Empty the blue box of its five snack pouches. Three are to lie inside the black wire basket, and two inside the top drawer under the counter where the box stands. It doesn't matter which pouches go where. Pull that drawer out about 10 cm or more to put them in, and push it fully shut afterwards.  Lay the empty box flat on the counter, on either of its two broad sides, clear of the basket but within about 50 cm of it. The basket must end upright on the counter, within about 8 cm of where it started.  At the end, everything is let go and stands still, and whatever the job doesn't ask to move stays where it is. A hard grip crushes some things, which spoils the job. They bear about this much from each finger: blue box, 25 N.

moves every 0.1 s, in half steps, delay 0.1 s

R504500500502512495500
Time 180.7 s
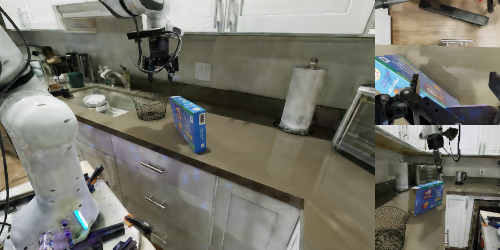C526 R474545425501597476412512546088e409459341

R511500500503524492500
R520502500507548482500
R530502498511566475500
R536502497512578468500
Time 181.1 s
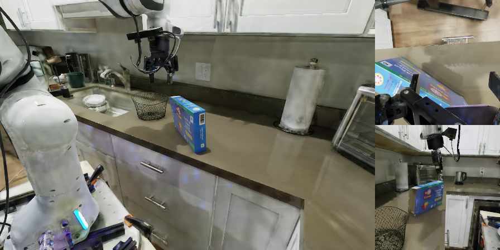C526 R476546426502598478425516565088e409459342

R538502492511582467500
R539500489512584464500
R538500488512586462500
R540500487512586462500
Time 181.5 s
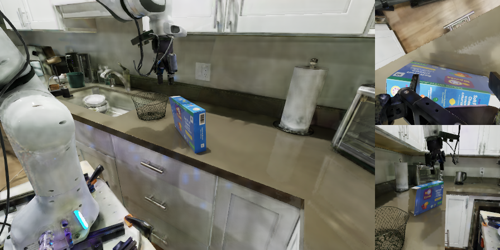C526 R480546427507598481456520588088e408459342

R539500485512586462500
R542502486512586462500
R544504485512586462500
R544506485512586462500
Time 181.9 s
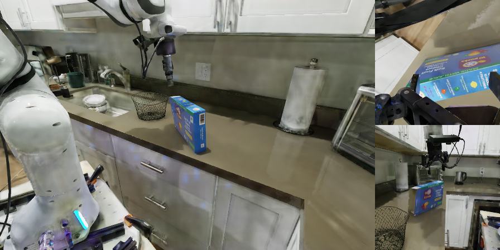C526 R485547426515597481500519598088e406460343

R545508487512586462500
R545510487512586462500
R545512489511586465500
R549514492511586465500
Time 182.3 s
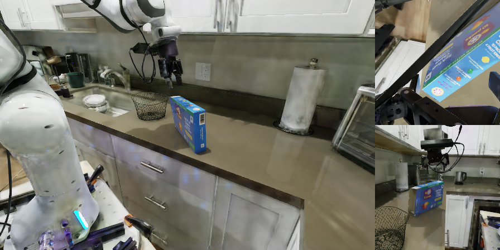C526 R490548425522595478544510589088e405460345

R550518495511586465500
R552518499511582467500
R551518502512580468500
R544512505510564474500
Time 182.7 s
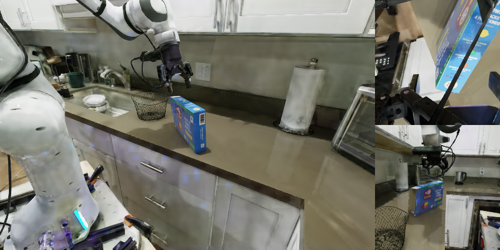C526 R496552423527592472578496563088e406460349

R538506507508548479500
R528500509505530487500
R522496510503516492500
R517494508502508495500
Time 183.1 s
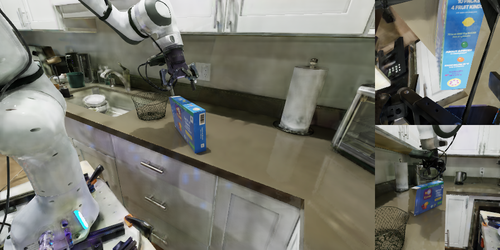C526 R499553423528591470588489547088e408460352

R516492506
R513494505
R513494505
R511496506
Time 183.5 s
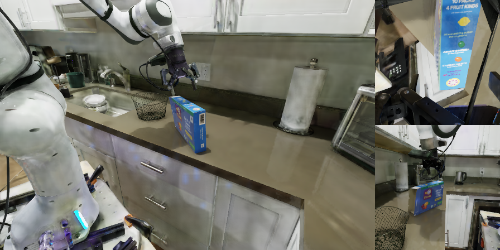C526 R499553423529591470588487545088e409460352

R509498505
R505500502
hold
hold
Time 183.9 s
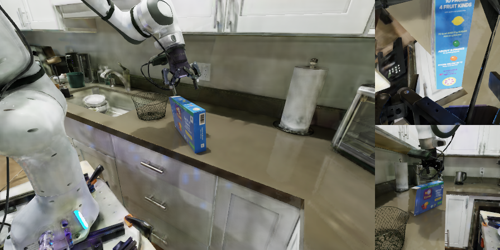C526 R501553424529591470588487545088e410460353

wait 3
R505518491
R510538483
R517562475500500500495
R521582469500500500495
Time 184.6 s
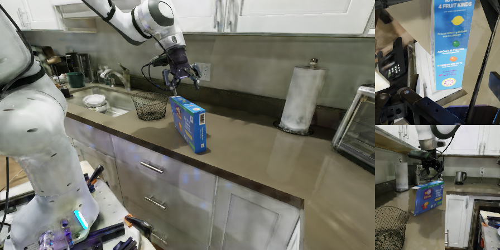C526 R502555423529591469588487545087e411460353

R522586466500500500492
R520584467
R517570473501500502493
R514560476
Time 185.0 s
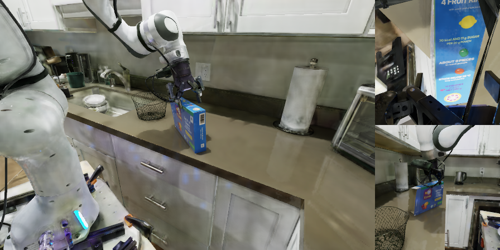C526 R505567419529590468588488545079e415460355

R508540483502500499492
R503524488502500499495
R500514491502500499463
R499508492502498499467
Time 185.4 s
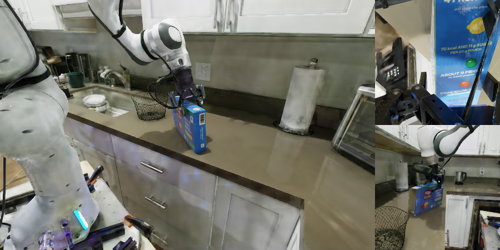C526 R507571418528591468589488545069e418460356

R499508492502498499469
R499508492502498499479
R499492492502500499489
R497474493
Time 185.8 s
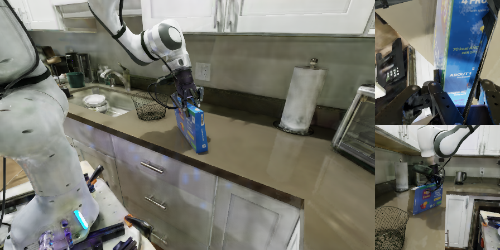C526 R507571418528591469589488545038e417460356

R495464493
R493458494
R489462496
R488468497
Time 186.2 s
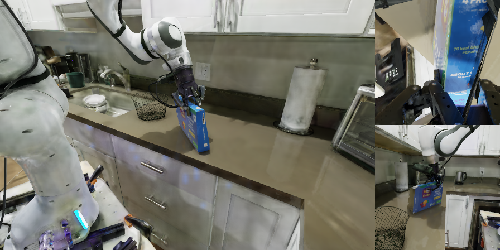C526 R508569417530590469589486544039e416460355

R486474498
R483480496
R484484498
R488488499
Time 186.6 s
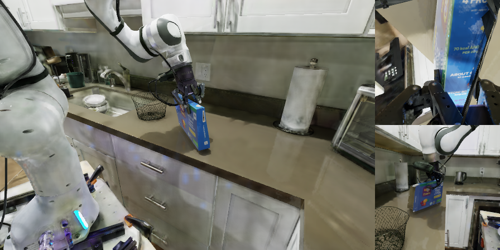C526 R507567417529591469588486545039e415460354

R494492501
hold
hold
R503502501
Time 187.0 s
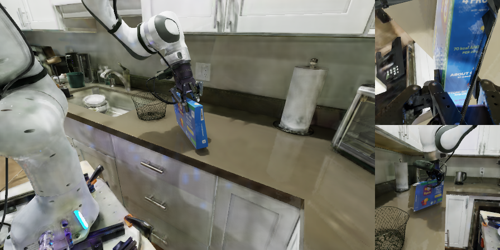C526 R506565417529591469588487545039e413460354

R503502503
R503502503
R502502504
R502502504
R502504504
R501504502
R501504502
R513496505494488496500
R525488507489478494500
R548472509478460486500
R567460514469444479500
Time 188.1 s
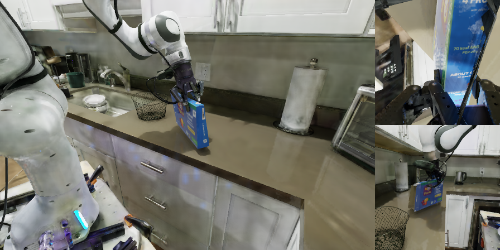C526 R508564417532589468584488552039e414460354

R569456518465440476500
R565456524465440474500
R542460530466452473500
R522464534470462472500
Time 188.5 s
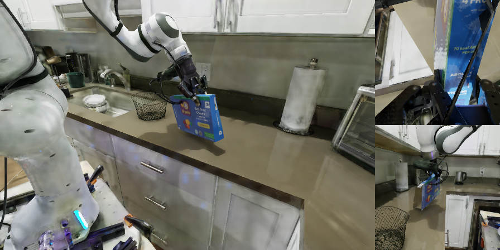C526 R517557418551578464566491574039e415460355

R500464535471474469500
R487462530472484466500
R499462513476492465500
R517466499478496466500
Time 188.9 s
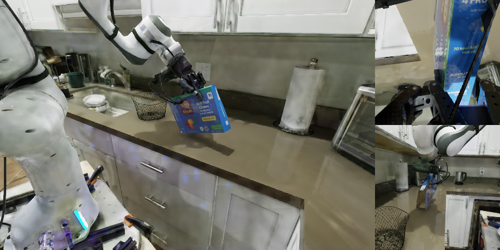C526 R516552422564565460557495582039e414460356

R544472481481498467500
R561478469484498468500
R570482465485498472500
R574486461486498473500
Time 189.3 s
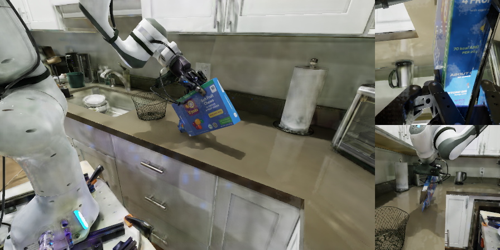C526 R522547418572551454556496583039e416460358

R576486455486498473500
R578488453485496472500
R576480454487496475500
R572476455488494479500
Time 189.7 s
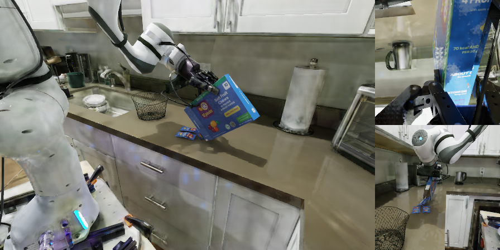C526 R535543409577537449556496582039e420460358

R558472463493494484500
R546468471497494488500
R529480487499494492500
R515488500500492496500
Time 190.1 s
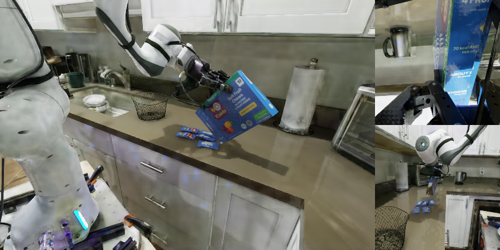C526 R541539404578532447557496582039e422460358

R507494506500492496500
R503498507498490496500
R502498505498490496500
R502500505499490498500
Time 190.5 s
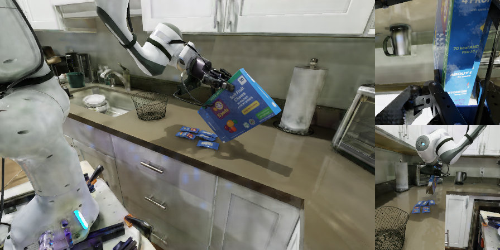C526 R542538404579531447557495582039e422460358

R502502504501492497500
R498504501502494499500
R497504497
R497502497
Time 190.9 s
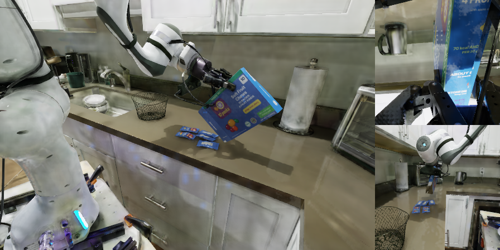C526 R543539405580531449554495584039e421460358

R497500497
hold
hold
hold
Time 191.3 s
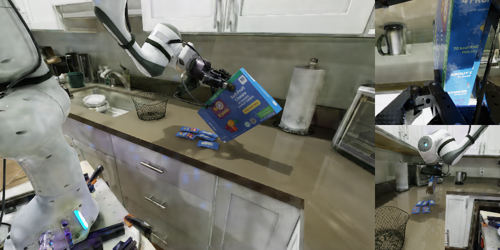C526 R542538404581531450554495584039e420460358

hold
hold
R500506511505498511500
R501512522510494524500
R501520537520490546500
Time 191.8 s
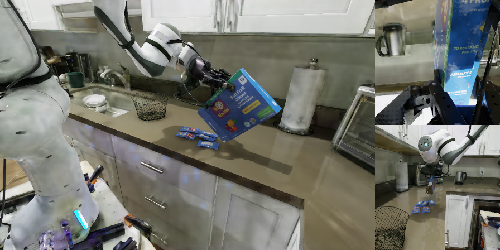C526 R542540406581534452553494585039e420460357

R500522546526486563500
R503530562532480573500
R504540575536476576500
R506556589539472574500
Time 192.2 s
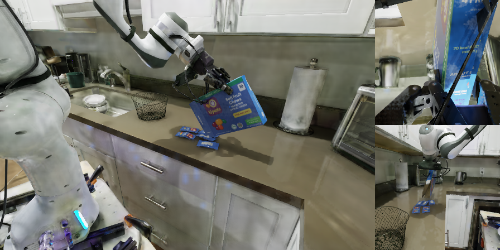C526 R541545413568565466547496588039e419460355

R508568602542470575500
R509566619543466573500
R511560633545462572500
R510546651550458568500
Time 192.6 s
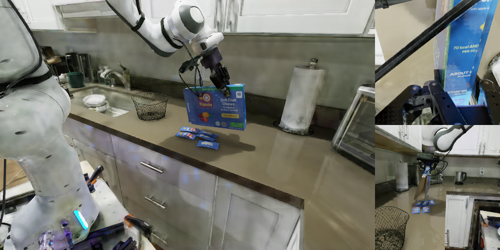C526 R541551425544589493536489593039e425460356

R509534664554454564500
R509532680559452555500
R509534688563450549500
R508550697568450540500
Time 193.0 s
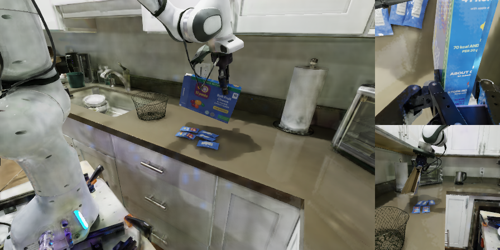C526 R542553446518595527521469593039e437463359

R507562705571448532500
R509578708574452520500
R511588707577454512500
R512598705580460502500
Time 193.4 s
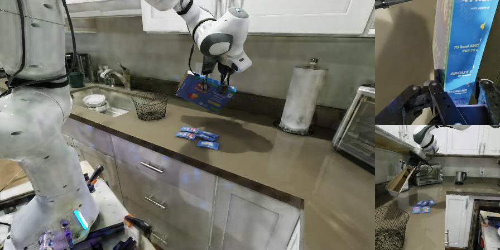C526 R542561472499580560505440580039e454472364

R513602702581464495500
R514604695580470489500
R516604690580474484500
R519594658571482486500
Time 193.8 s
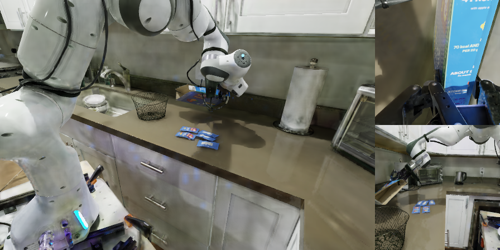C526 R541576499490552585485415551039e475490368

R522586628559488489500
R522576589540494497500
R516564561527498501500
R507542545519500503529
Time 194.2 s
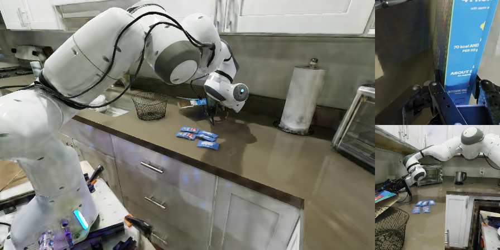C526 R544586508489538592480409536039e485505370

R496526537512500503529
R488526527499498498539
R484534518489498494530
R482540514483498490529
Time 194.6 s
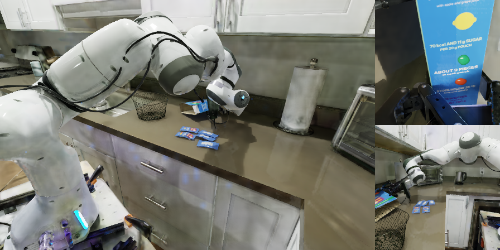C526 R546588509491537592479409534068e487509371

R476542510479496487520
R474536511483496492511
R473528512488494497500
R472526510490494502500
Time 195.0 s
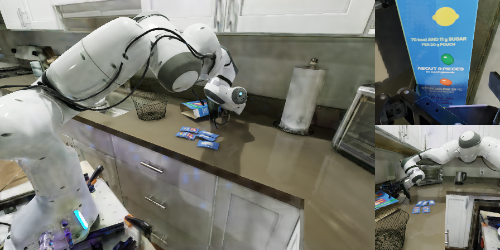C526 R547590509494543590473413540088e486509373

R471526508493494503500
R471526508493496505500
R470526511493496505500
R470522511493496505500
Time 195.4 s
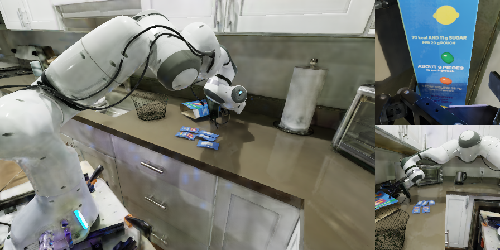C526 R546591509494545589473413541088e485508374

R477514508495496504500
R486504504
R496498500
R500496496
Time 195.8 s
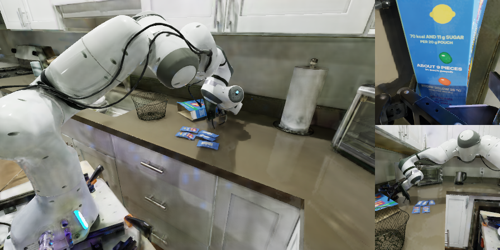C526 R543593511492547588473414544088e484508376

R500498496
hold
hold
hold
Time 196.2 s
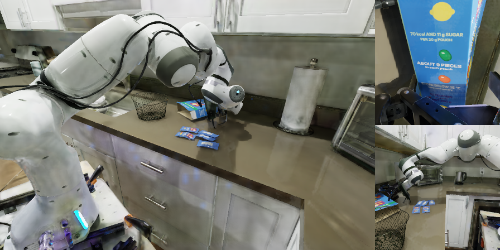C526 R544593510492547588473414543088e484508376

hold
hold
hold
hold
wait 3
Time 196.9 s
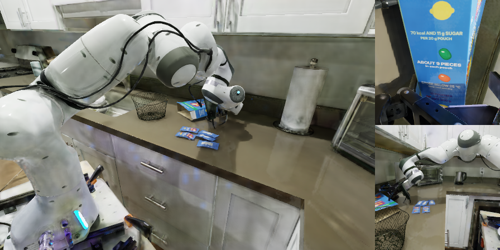C526 R543593510491546588474414543088e484508376

hold
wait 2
R505508476493500494500
R507512451484500489500
R504510420478500484500
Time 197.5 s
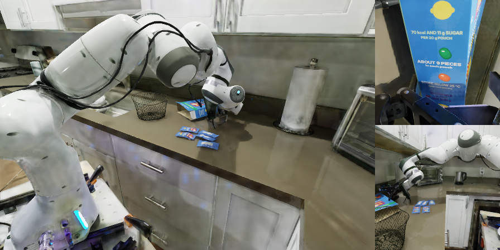C526 R543594508491547588472414544088e484506374

R500502395471502480500
R472476372476504484500
R445454356480504489500
R418450339485506500495
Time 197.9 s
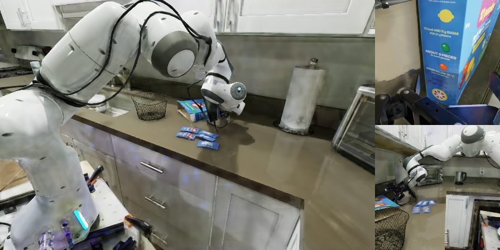C526 R542593495493555583468420551088e480497368

R397456327484508509495
R382476321485510520488
R373490322486512528492
R372496325488514532486
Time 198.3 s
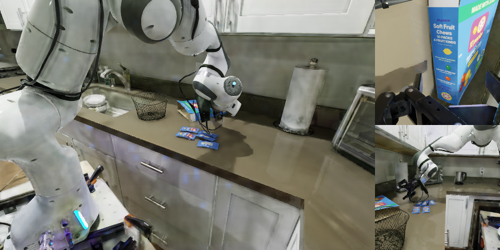C526 R528589472491559580478420556075e470481358

R375496330487516534493
R376492334487518534486
R379486339488520536493
R382482342487520534487
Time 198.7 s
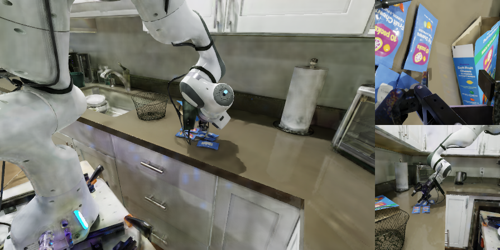C526 R510593448483561577496421561059e454469352

R388480344489522533493
R391478347489522533487
R395478352489522533493
R397484355490522531485
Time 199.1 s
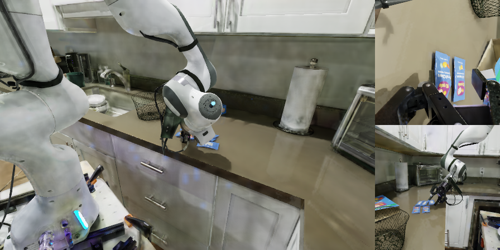C526 R491594425476561576517426565045e436462353

R398492359488520532490
R409520383490516526490
R420546408492514521500
R441580451495510513500
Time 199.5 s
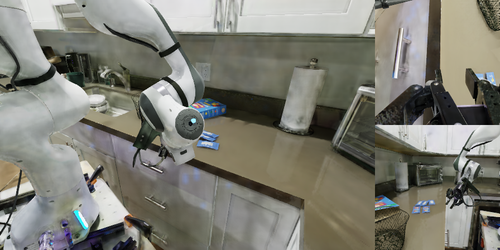C526 R473600403472561574536435567033e429460353

R461608482499506507500
R484630507
R497644528
R505630537506502499500
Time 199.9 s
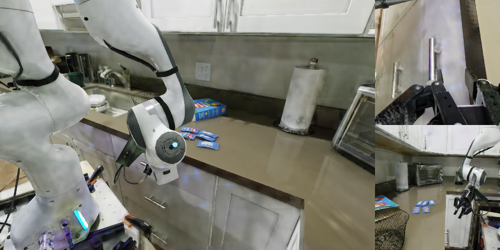C526 R465614400471562573538438568033e440463349

R513612540506502499500
R528576534
R535550526
R539530518499504494500
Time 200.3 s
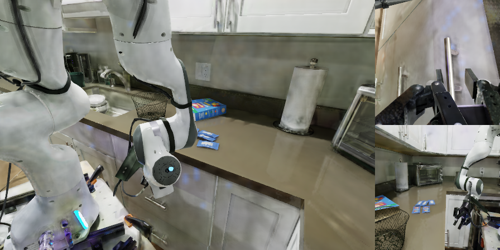C526 R462626403469558575540437566033e460471342

R539518514499504492500
R537514510496502491500
R534512509496502491500
R527510508497502493500
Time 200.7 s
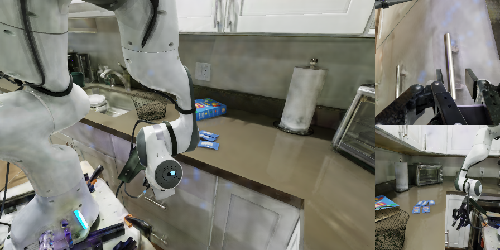C526 R465627404470559575539436566033e463473341

R518508505
R507506501
R502504499
hold
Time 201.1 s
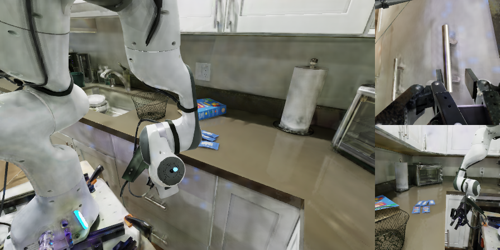C526 R467628405472561574538436567033e463474342

hold
hold
hold
hold
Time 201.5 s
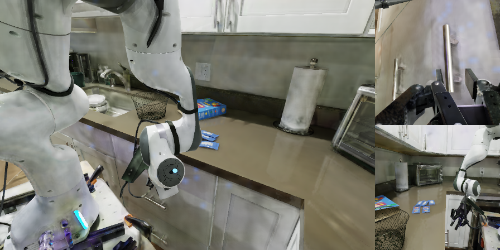C526 R467628405472561574538436567033e464475342

R495514518
R488532538
R481548556
R476558570
R476554565
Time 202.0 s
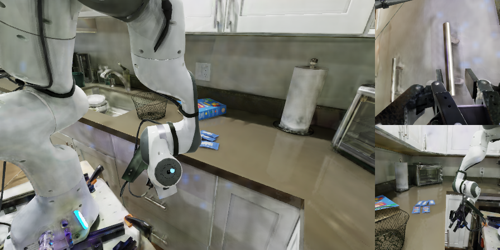C526 R465633411473561574539436566033e470479343

R482546554
R489532535
R498518521
R500510511500500500484
